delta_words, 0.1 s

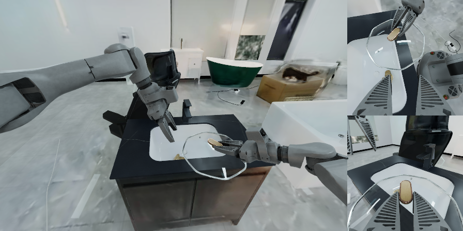R 220 487 486, -64 46 61, 69 1 72, 35. L -2 407 480, 41 91 -6, -15 0 -99, 70. Base. Camera 592, 0 54 84, 100 0 0

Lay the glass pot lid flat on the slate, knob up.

R left 41 down 1 near 8 ccw 7 close 35 L right 0 tipaway 0 open 1 B500500500
